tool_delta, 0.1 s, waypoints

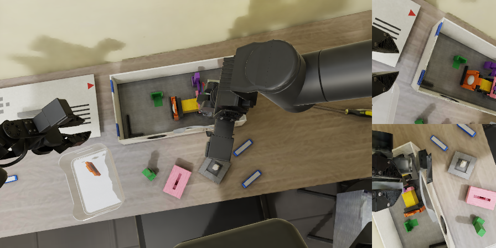R 58 769 165, -7 100 4, -98 -8 19, 18. L -272 836 129, 37 90 24, 50 3 -86, 32. Camera 990, 0 99 17, 100 0 0

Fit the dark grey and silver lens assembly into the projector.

R500513502498501510482 L500500500500499500501
